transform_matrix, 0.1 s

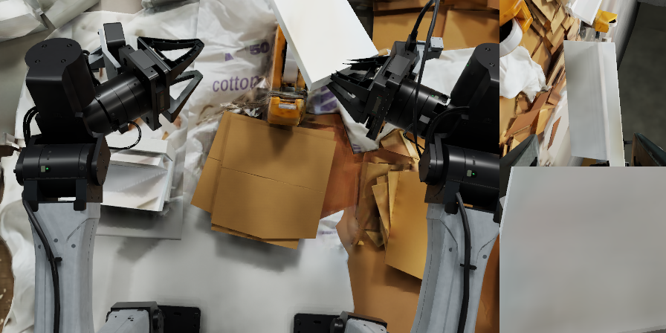R 376 -87 413, 44 88 -19, -41 1 -91, 13. L 391 93 380, 62 -70 -34, 38 -10 92, 55. Camera 148 2 983, 17 1 -98, 5 -100 0
right matrix: 0.798 -0.407 0.445 0.376 -0.484 0.008 0.875 -0.087 -0.360 -0.913 -0.191 0.413; gripper: 0.013
left matrix: 0.681 0.385 0.623 0.391 0.703 -0.104 -0.704 0.093 -0.206 0.917 -0.341 0.380; gripper: 0.055

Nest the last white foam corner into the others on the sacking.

right matrix: 0.793 -0.402 0.459 0.379 -0.498 0.006 0.867 -0.088 -0.351 -0.916 -0.195 0.415; gripper: 0.007
left matrix: 0.738 0.289 0.610 0.377 0.659 -0.115 -0.743 0.085 -0.144 0.950 -0.275 0.412
